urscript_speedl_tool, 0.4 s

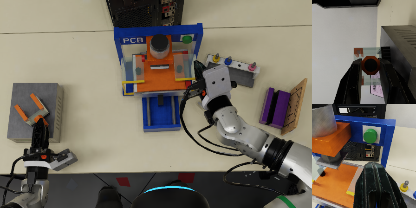R 93 754 312, -36 22 91, 93 0 37, 0. L -272 840 196, 1 0 100, 0 100 0, 20. Camera 938, 0 96 28, 100 0 0

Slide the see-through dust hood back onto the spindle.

speedl(in_tool([0.021, -0.028, 0.035, -0.08, 0.05, 0.03]), a=5) # right
rq_move(255) # right
speedl(in_tool([0.006, -0.064, -0.007, -0.01, 0.00, 0.01]), a=5) # left
rq_move(255) # left
